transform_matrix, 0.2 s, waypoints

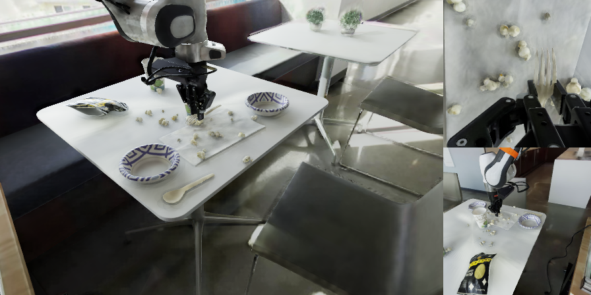R 631 105 61, 1 -1 -100, -19 98 -1, 23. Camera 218 -531 473, 51 64 -58, 78 -63 -2
matrix: -0.981 -0.192 0.012 0.631 -0.192 0.981 -0.008 0.105 -0.010 -0.010 -1.000 0.061; gripper: 0.023

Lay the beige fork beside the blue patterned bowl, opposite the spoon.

matrix: -0.984 -0.177 0.000 0.627 -0.177 0.984 -0.001 0.106 0.000 -0.001 -1.000 0.063; gripper: 0.000
